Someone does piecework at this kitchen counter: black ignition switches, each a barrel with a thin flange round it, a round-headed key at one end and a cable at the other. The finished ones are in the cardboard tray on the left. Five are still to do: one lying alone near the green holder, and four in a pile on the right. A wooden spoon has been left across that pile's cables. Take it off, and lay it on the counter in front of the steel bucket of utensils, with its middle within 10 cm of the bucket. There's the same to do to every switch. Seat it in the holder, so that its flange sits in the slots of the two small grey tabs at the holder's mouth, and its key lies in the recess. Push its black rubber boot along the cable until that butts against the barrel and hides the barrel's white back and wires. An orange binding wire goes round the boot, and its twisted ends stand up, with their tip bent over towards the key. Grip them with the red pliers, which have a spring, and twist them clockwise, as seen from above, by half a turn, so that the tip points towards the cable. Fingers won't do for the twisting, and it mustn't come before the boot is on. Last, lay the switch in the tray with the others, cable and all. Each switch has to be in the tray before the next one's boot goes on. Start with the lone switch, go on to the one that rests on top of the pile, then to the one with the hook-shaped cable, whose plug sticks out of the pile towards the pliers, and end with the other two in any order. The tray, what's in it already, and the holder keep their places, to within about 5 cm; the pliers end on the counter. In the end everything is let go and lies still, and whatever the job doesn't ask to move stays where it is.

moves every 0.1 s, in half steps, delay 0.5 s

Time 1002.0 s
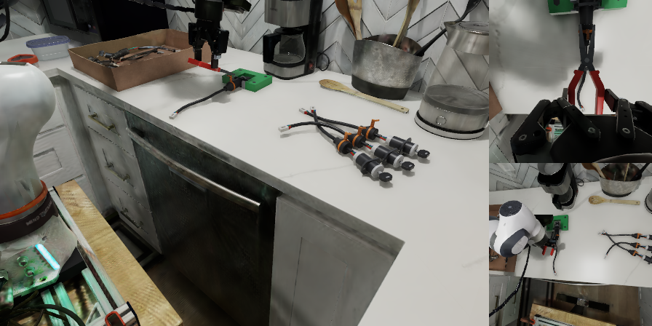C535 R472570476488599489572501430063e375500427

R443566523528476463500
R448564519531476462500
R452558516532476463500
R457558515533478466500
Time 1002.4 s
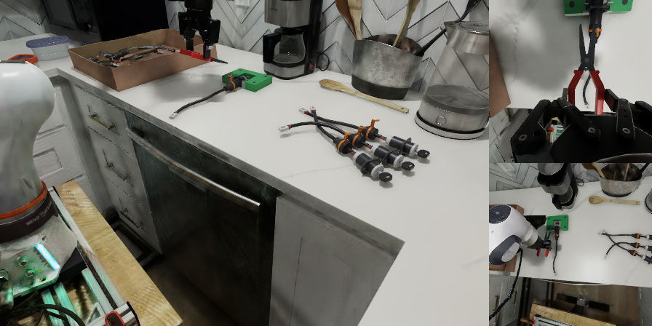C535 R464567481493600500576505435063e365500423

R460560514535478467500
R477548501522484473500
R493556489512490479500
R504560484507492483500
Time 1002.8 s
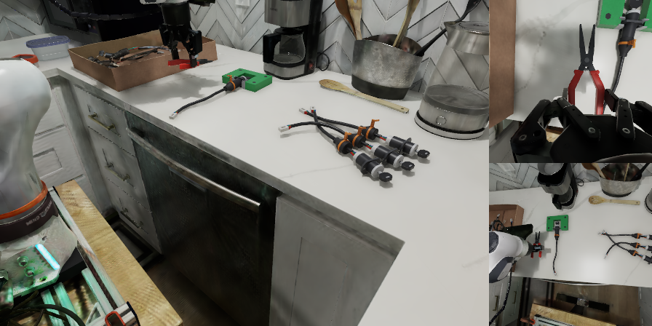C535 R453576490506598518584504445063e348506417

R513560485504494489500
R515558481501496489500
R517546482499496490500
R519538483499498490500e498510503
